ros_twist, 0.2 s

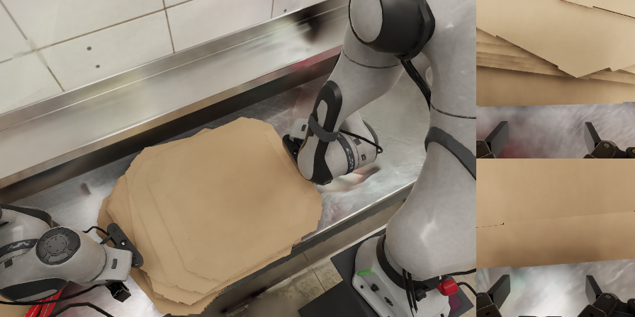R 334 -344 15, 0 0 -100, 100 -7 0, 88. L 298 288 14, 0 0 -100, -97 -26 0, 88. Camera 6 75 988, 42 -22 -88, -45 -89 0

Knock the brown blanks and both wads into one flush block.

right_twist: {linear: {x: -0.007, y: -0.001, z: 0.004}, angular: {x: 0.00, y: 0.00, z: 0.00}}
right_gripper: {position: 0.088}
left_twist: {linear: {x: 0.002, y: 0.000, z: 0.001}, angular: {x: 0.00, y: 0.00, z: 0.00}}
left_gripper: {position: 0.088}
